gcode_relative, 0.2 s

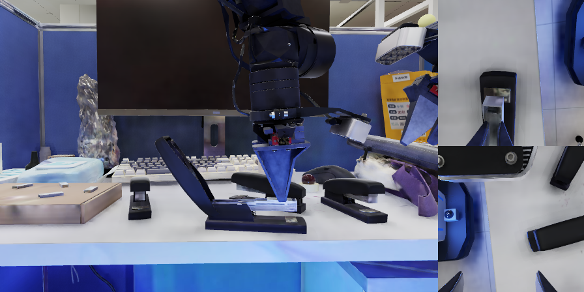R 312 -244 116, 4 57 -82, 100 -9 -2, 55. L 323 -78 47, 7 -9 -99, -99 12 -8, 10. Camera -32 -5 117, 100 1 -4, 1 -100 0

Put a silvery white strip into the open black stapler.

T1 G91 G1 X0.0 Y0.0 Z0.0 A0.0 B0.0 C0.0 S56.2
T2 G91 G1 X-0.4 Y0.1 Z-0.1 A-0.1 B-0.1 C0.1 S24.6
